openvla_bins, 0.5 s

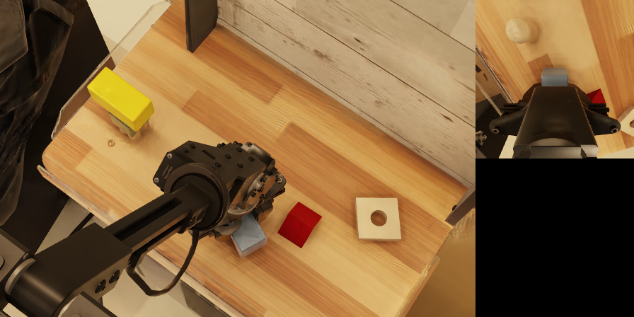R 1 61 759, 1 32 95, 87 -47 15, 31. Camera 767, 0 -33 -94

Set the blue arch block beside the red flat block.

128 129 128 128 128 128 239
